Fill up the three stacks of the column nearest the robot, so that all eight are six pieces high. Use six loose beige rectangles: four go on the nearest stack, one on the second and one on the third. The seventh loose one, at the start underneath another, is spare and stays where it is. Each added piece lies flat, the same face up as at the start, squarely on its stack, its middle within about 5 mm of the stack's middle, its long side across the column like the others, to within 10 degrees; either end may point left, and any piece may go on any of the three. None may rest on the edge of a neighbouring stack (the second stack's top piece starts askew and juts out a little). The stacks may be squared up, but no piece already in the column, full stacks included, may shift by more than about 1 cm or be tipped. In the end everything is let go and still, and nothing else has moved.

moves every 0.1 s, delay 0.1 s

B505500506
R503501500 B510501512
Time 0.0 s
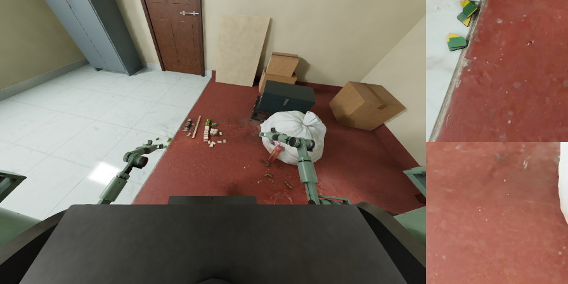C553 R606682412499565576600502499076e610642272 L385699394500567574600502498076e381644254 E500552

R503501501 B515501517
B518501517
B519501521
B519502522
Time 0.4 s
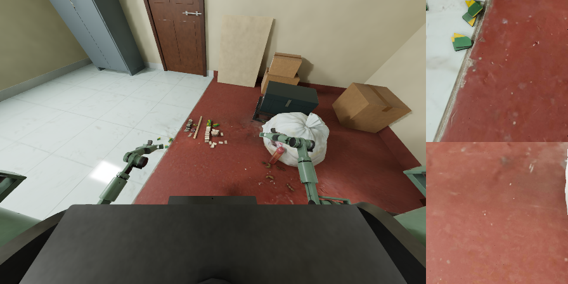C553 R609685409500565576600501499076e613644268 L389701392500567574600502497076e384646252 E500552

B519502522
B520502522
B520502522
B520502522
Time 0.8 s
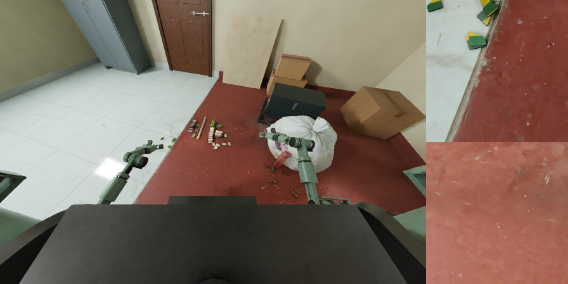C553 R605680412499565576600502500076e610640271 L385696393500567574600502498076e382642252 E500552

B520502522
B519502521
B519502521
B519503521
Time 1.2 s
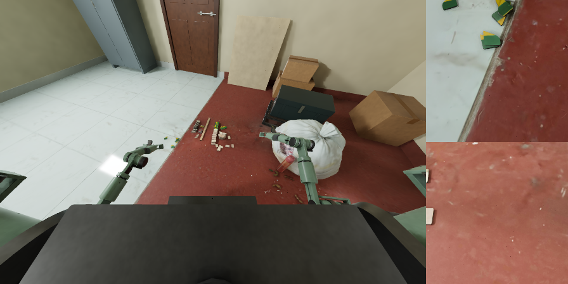C553 R606682413498565576600502501076e612641272 L385698392499567574600502499076e383643252 E500552

B519503522
B520503522
B520502522
B520502522
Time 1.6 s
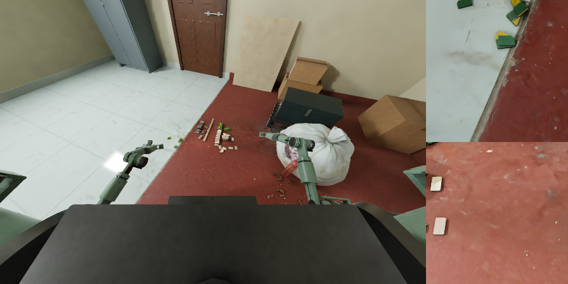C552 R608678412500565576600502499076e611638271 L388694396501567574600502497076e382640256 E500552

B520502522
B520502522
B519502522
B519502522
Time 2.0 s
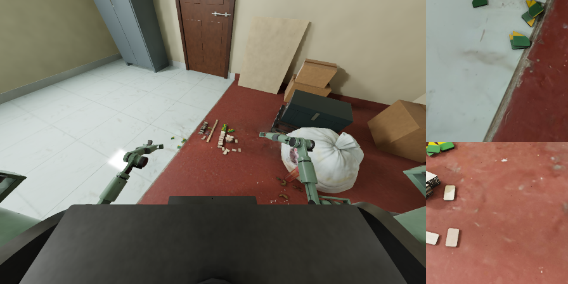C552 R609681412499565576600502500076e614640271 L388697393500567574600502498076e385642252 E500552

B519502522
B520503522
B520503522
B520503522
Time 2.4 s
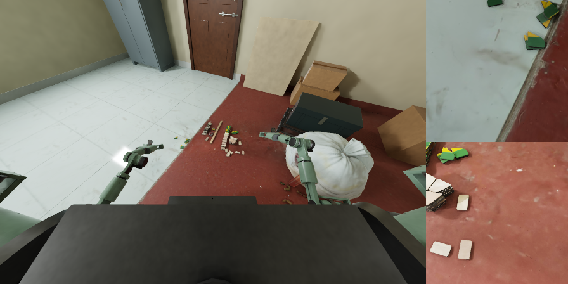C553 R607682415499565576600502501076e613641274 L387698395499567574600502499076e384643254 E500552

B520502522
B520502522
B520502522
B520502522
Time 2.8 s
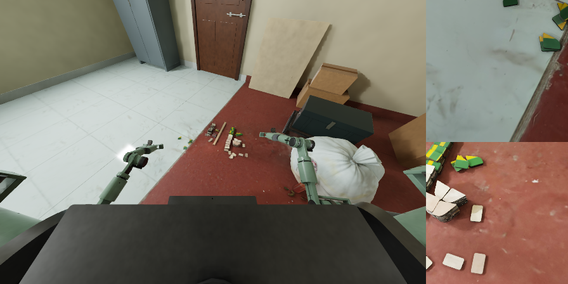C552 R607681414499565576600502500076e611640273 L386697396500567574600502498076e383642255 E500552

B520502522
B519502522
B519502522
B519502522
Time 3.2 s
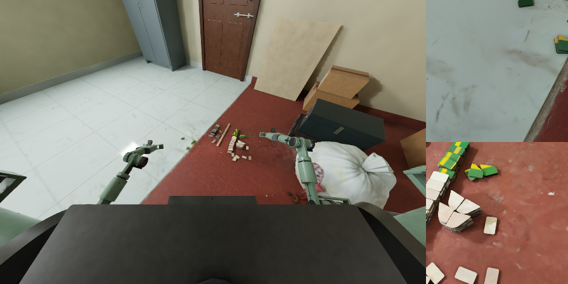C551 R610676419500565576600502499076e614636278 L390692402500567574600502497076e385638262 E500552

B520502522
B520502521
B520502521
B520502522
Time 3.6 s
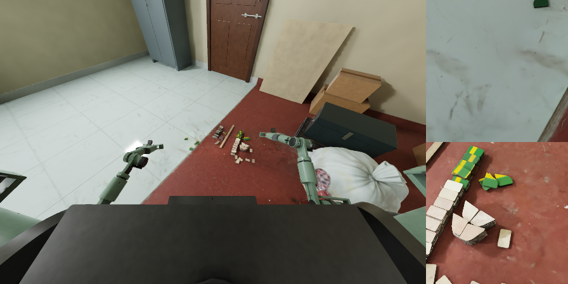C553 R607685409501565576600502498076e609644268 L386701394501567574600502496076e380646254 E500552

B520502522
B520502522
B520502522
B520502522
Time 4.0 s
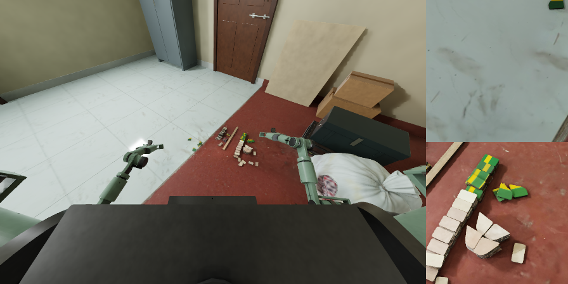C552 R607678413499565576600502500076e611637272 L386694396500567574600502498076e382639255 E500552

B520502522
B520502522
B520502522
B520502522
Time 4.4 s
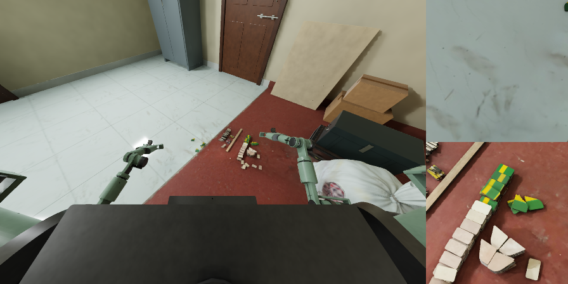C552 R606682415500565576600502499076e610641274 L385698398500567574600502497076e381643257 E500552

B520502522
B520502522
B520502522
B520502522
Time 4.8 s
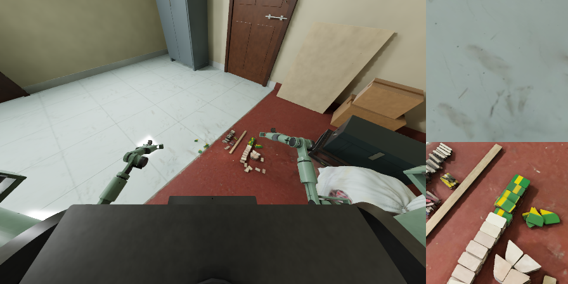C552 R607680417499565576600502500076e613640276 L387696398500567574600502498076e384641257 E500552

B520502522
B520502522
B520502521
B520502521
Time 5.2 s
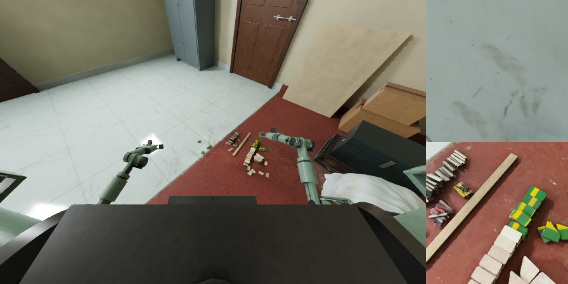C552 R605678415499565576600502500076e610637274 L384694396500567574600502498076e381639255 E500552

B520502521
B520502522
B520502522
B520502522
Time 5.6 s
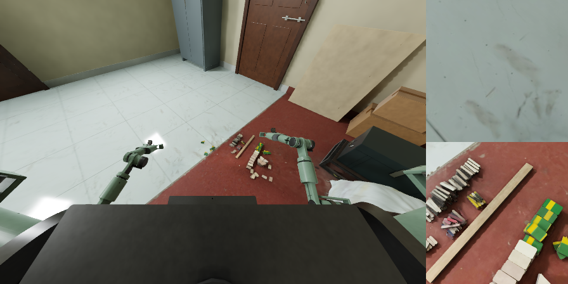C553 R608686412500565576600502499076e612645271 L387702395500567574600502497076e383647255 E500552

B520502522
B520502522
B520502522
B520502522
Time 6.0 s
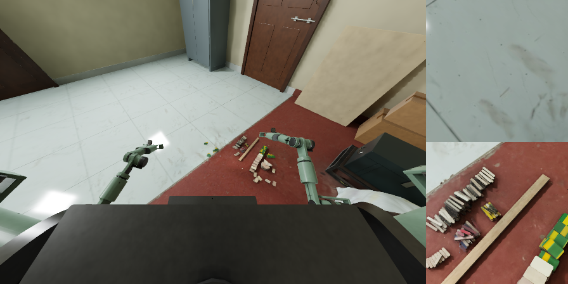C552 R605679416499565576600502500076e610639275 L384695397500567574600502498076e381641256 E500552

B520501522
B520501522
B520501522
B515501516
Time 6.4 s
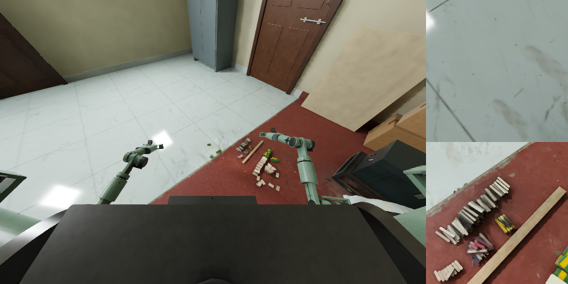C553 R603684409499565576600502500076e608643267 L382700390500567574600502498076e379645249 E500552

B510501510
B505501506
hold
hold
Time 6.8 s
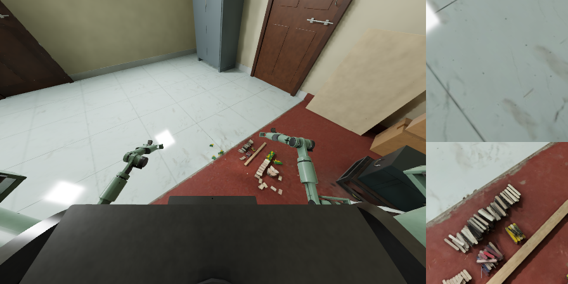C552 R608681413500565576600502499076e611640272 L387697397501567574600502497076e382642256 E500552

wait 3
R501501498e502500499
R503504492498502502500e507500497
R507508485495504504500e514500496
R511511478493506504500e521499494
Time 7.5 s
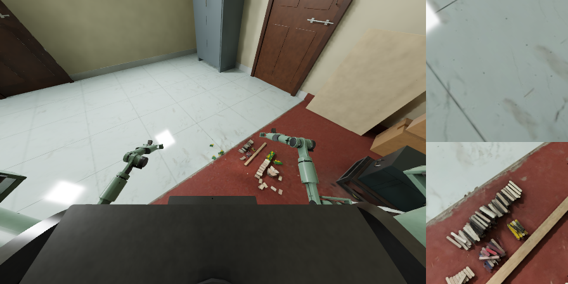C552 R609682410500567574600505495076e615640271 L387697397501567574600502497076e382642256 E500552

R515514470492508505500e526498491
R518516463490509505500e530497489
R521518458488511504500e533495489
R524518453488513503500e535493487
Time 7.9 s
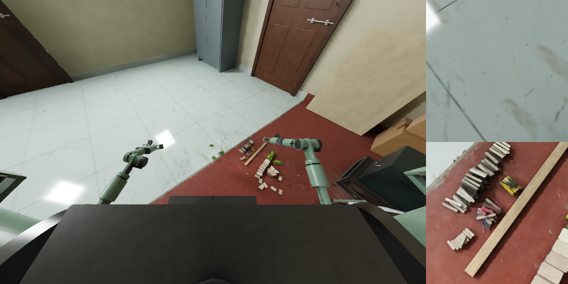C552 R616689395504578563597512479076e626638266 L387697397501567574600502497076e382642256 E500552

R526518448488514502500e536491485
R528518447489514501500e535490485
R529516446489515500500e533489486
R528512448490514499500e530488488
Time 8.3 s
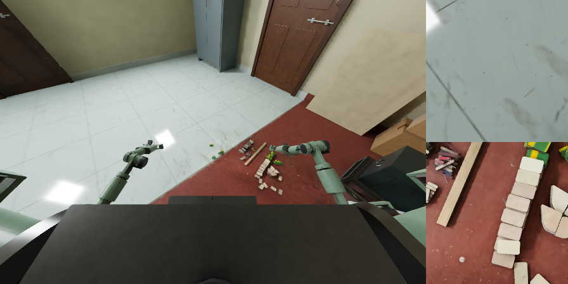C552 R627696372514588546589509455076e641634261 L387697397501567574600502497076e382642256 E500552

R526509453492513498500e526489489
R522507460493511498500e521490491
R517505470495508498500e516492494
R511502483497504498500e509495497
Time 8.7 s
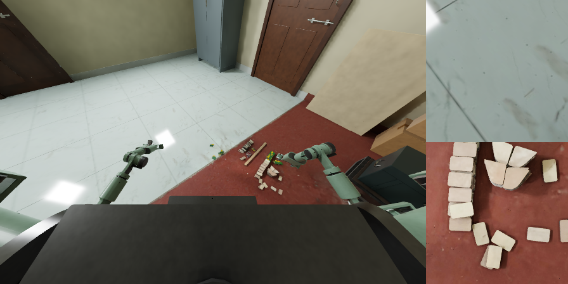C552 R636699355523591534580502440076e650631257 L387697397501567574600502497076e382642256 E500552

R504501494e503499499
hold
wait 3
R501502501500501501500e500500500
R502508502500504502500e500500503
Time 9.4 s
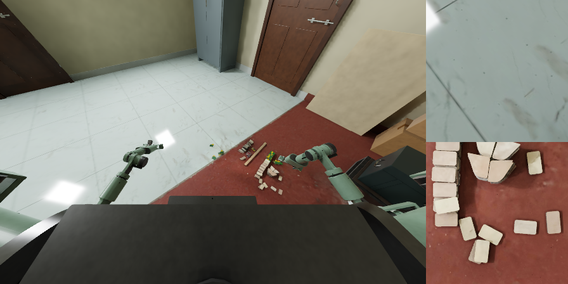C552 R637700353524592532580500440076e651630257 L387697397501567574600502497076e382642256 E500552

R503515504499507504500e499501507
R505521505497509505500e498501511
R507526507497512507500e498501515
R507530508498515508500e497500517
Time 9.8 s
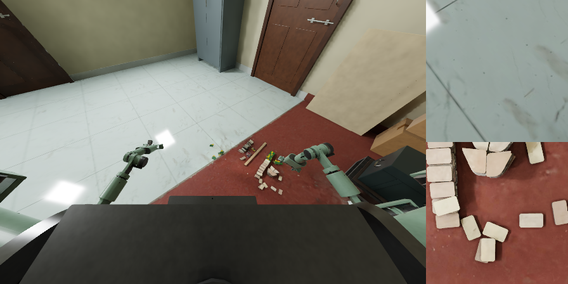C552 R640709354521594526570504429076e651630261 L387697397501567574600502497076e382642256 E500552

R508534508497518508500e497500519
R510535507496521509500e496499523
R512536506496523509500e496498523
R512536505497524509500e496498523
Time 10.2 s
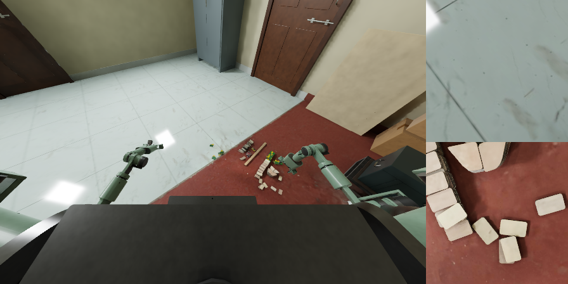C552 R644724357515598515543507410076e649629270 L387697397501567574600502497076e382642256 E500552

R512533505498525509500e496497523
R514532502497526508500e496496524
R514530501497527507500e495496524
R514527499497527506500e495495523
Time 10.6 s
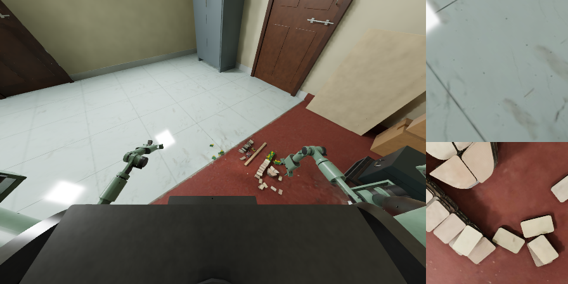C552 R650739358507600506503506400076e648628279 L387697397501567574600502497076e382642256 E500552

R513524498497525505500e496495522
R513521497498523504500e496495520
R512517498498522503500e496495517
R511514496498519503500e497495515
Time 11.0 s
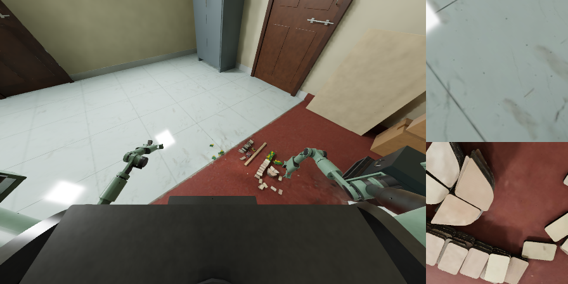C552 R655747356502600502471502404076e646626287 L387697397501567574600502497076e382642256 E500552

R508510497499515502500e498496511
R505507498499511501500e498498508
R503504499500506501500e499499505
Re500500501
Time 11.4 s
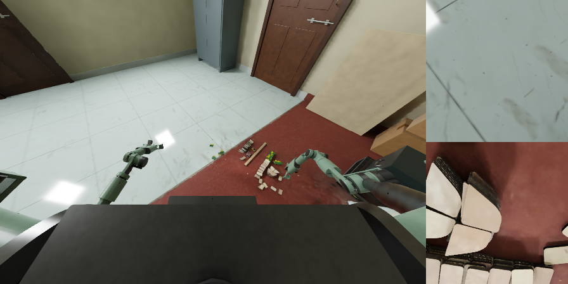C552 R658751355500600500452500412076e645624292 L387697397501567574600502497076e382642256 E500552

hold
hold
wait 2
R502505500498500500484
R504510501496500501484
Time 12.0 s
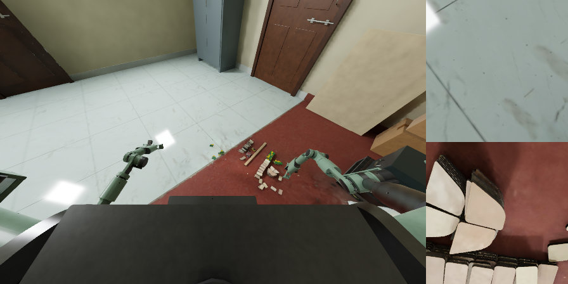C552 R660752354500600498451498413072e643623296 L387697397501567574600502497076e382642256 E500552

R505511502496501502489
R503510505497501502500
R503510502497501502500
R504511504497500503500 L500502500
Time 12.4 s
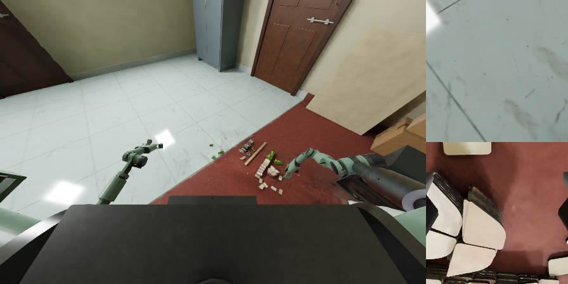C552 R663757359497600494453493412059e643621312 L388698393498567574600503500076e387647253 E500552

R505513502496500502500e496508522
R505513502496501502500 L500498500
R504512501498500502500 L500495500
R503508502497500502500 L500493499
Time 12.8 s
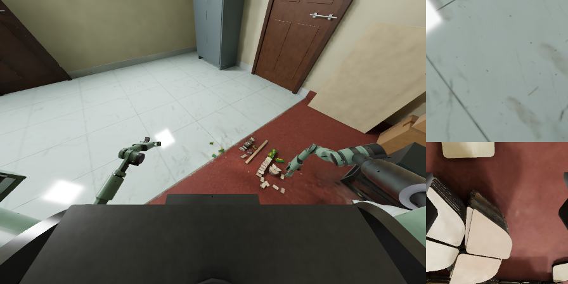C553 R664750358494599490452488413059e641613316 L387688393499567574600503500076e384644254 E500552

R503509502496500502500 L501491499
R504512502496500502500 L501491499
R504512501 L500491499
R503509502497500502500 L500491499
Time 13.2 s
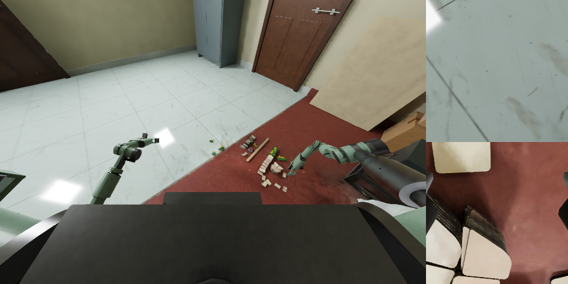C552 R665748354492598485451483414059e641615316 L386682395500567574600503498076e380648258 E500552

R503509502496500502500 L500490499
R504511501 L500490499
R503509501497500502500 L501491499
R503509502496500502500e501522504 L501491499
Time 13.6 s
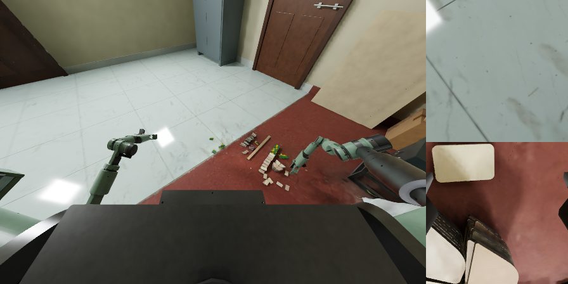C552 R666738350490598480452478415059e641609314 L386669390499567574600503498076e378644257 E500552

R504511501e500524503 L500490499
R505509500497500502500 L500490499
R502509502496500503500 L500490499
R504511501498500501500 L500491499
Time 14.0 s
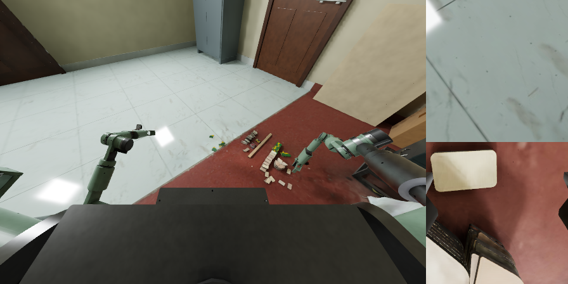C553 R667731352487596477451474417059e642607317 L386659394500567574600503497076e376643266 E500552

R503508502497500502500 L500491499
R502504502 L500490499
R503508504502500499500 L500490499
R501506501505500497500 L500490499
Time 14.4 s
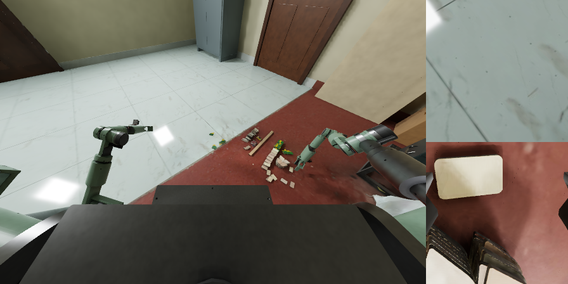C553 R669724354487596477452473416059e646604315 L386649392500566575600502498076e376640268 E500552

R500503499507500495500e558532427 L500487499e498502512
R499502498506500497500e559536431 L500490499e498510516
R499503493507498496500e550528436 Le498511510
R504508492508498494500 L500502500
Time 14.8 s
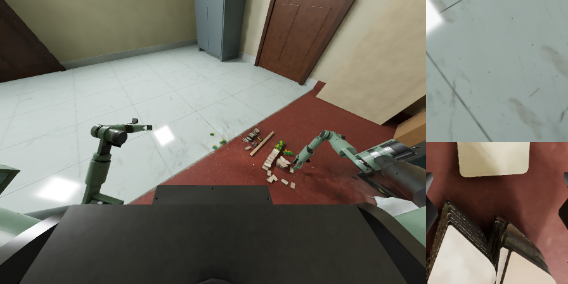C553 R667726355492599485451483414059e657610300 L386647391499566575600502499076e376640270 E500552

R504507495506499496500
R501505499506499497500 L500497499
R502506500506500496500 L500498499
R502507499506500496500
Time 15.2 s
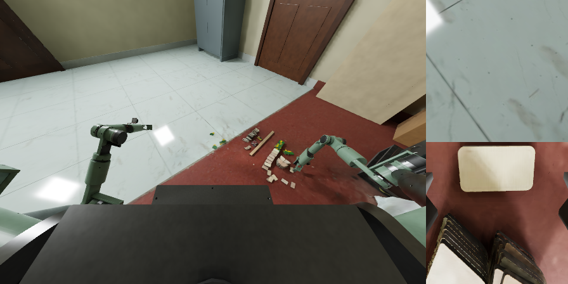C553 R667727354498600495451495413059e664612288 L386647391499567574600503499076e376639270 E500552

R501504499504500498500
R500503499
R501504500
R500505501
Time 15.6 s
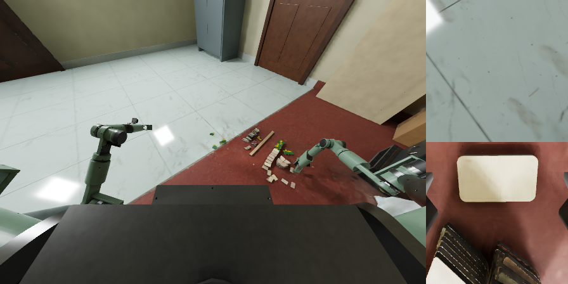C553 R668729353500600499451499413059e666613284 L386647391499567574600502499076e376639270 E500552

R499504501
R499504501
R500504501
R500503501
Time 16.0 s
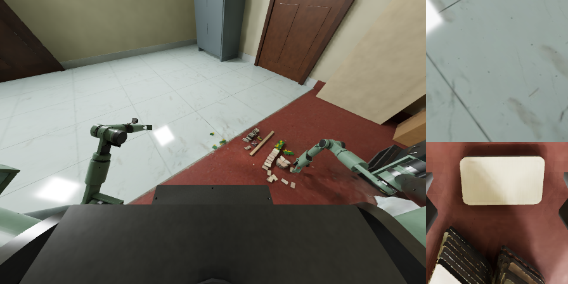C553 R668731354500600499451499413059e665614285 L386647391499567574600502499076e376639270 E500552

R500503501
R500504501
R500504501
R499504501
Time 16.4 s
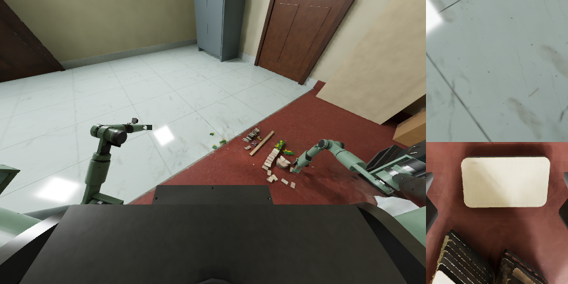C553 R668732354500600499451499413059e664614286 L386647391499567574600502499076e376639270 E500552

R499504501
R499502500
R500501500
hold
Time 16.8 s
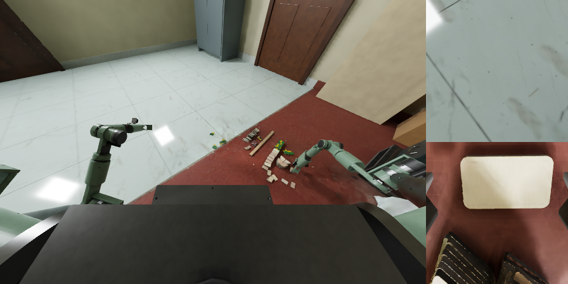C553 R668733355500600499451499413059e663615286 L386647391499567574600502499076e376639270 E500552

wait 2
R499504498
R499507496500499500500
R499507497
R499506499
R500505500
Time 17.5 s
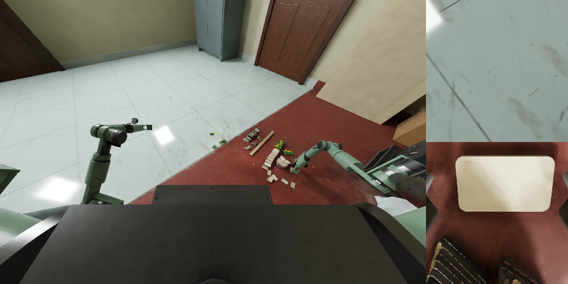C553 R668735354500600499451499413059e662615286 L386647391499567574600502499076e376639270 E500552

R500504500
R499502500500500500481
R500500500500500500481
R500500500501500500487
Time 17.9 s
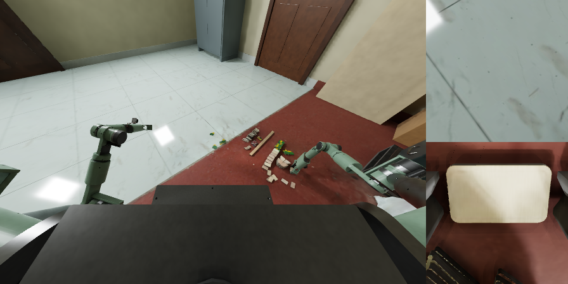C553 R668736353500600499451499413046e662616286 L386647391499567574600502499076e376639270 E500552

R500501500500500500495
R500500500500500500495
R500500500500500500495
R501495499500500500505
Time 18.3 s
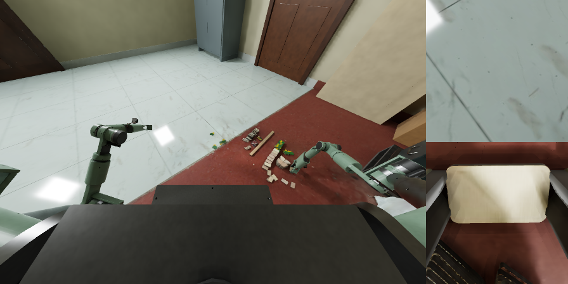C553 R667736354500600500452499412046e662616286 L386647391499567574600502499076e376639270 E500552

R500488501
R500487499
R500487499
R501487499
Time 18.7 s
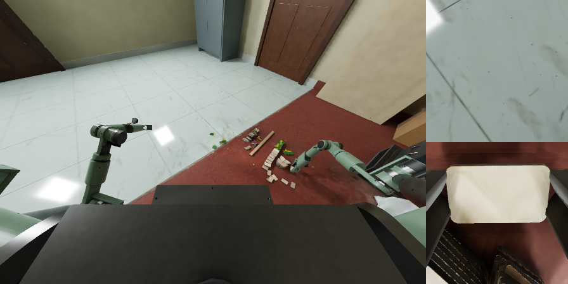C553 R667731354500600500452499412046e665614284 L386647391499567574600502499076e376639270 E500552

R501486500
R501486500
R501488500
R499489500501497500500
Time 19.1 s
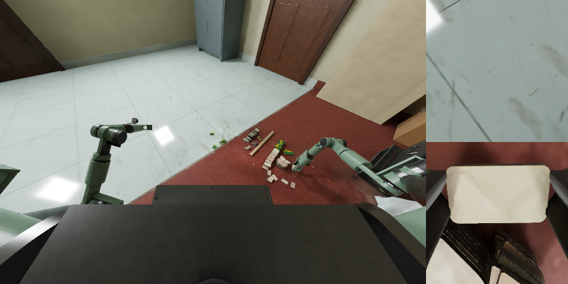C553 R667725354500600500452499412046e668612283 L386647391499567574600502499076e376639270 E500552

R498488500501494500500
R495490501500492500500
R492492502500491500500
R488495503500490500500
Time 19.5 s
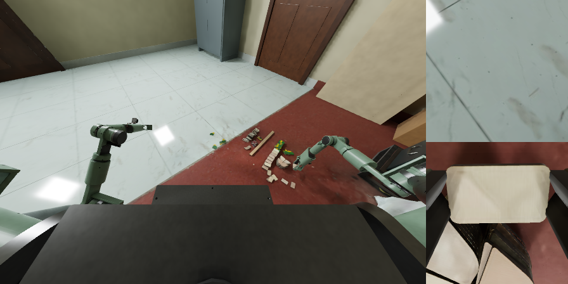C553 R665721354500600500462500408046e670610282 L386647391499567574600502499076e376639270 E500552

R488498504500490500500
R487499504500490500500
R487500504500490500500
R487500504500490500500
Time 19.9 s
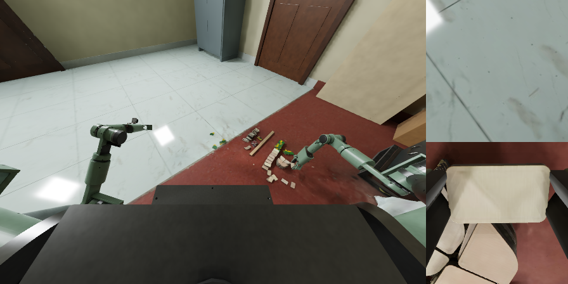C553 R661720355500600500475500403046e670610283 L386647391499567574600502499076e376639270 E500552

R487500504500490500500
R487500504500491500500
R487500504500491500500
R487501504500490500500
